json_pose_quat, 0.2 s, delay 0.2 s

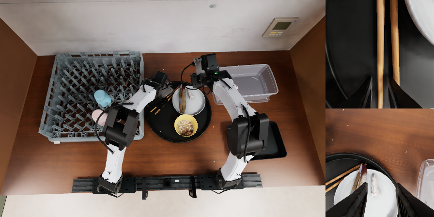R 491 -161 141, 51 13 -85, 23 -97 -1, 42. L 415 30 19, 12 -15 -98, -73 -69 2, 22. Camera 34 29 919, 36 -1 -93, -3 -100 0
{"right": {"position": [0.491, -0.161, 0.141], "rotation": [0.036, -0.956, -0.112, -0.269], "gripper": 0.042}, "left": {"position": [0.415, 0.030, 0.019], "rotation": [0.046, 0.914, -0.393, 0.085], "gripper": 0.022}}

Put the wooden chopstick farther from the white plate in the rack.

{"right": {"position": [0.484, -0.146, 0.069], "rotation": [0.020, -0.975, -0.069, -0.209]}, "left": {"position": [0.413, 0.034, 0.015], "rotation": [0.042, 0.915, -0.394, 0.077], "gripper": 0.000}}
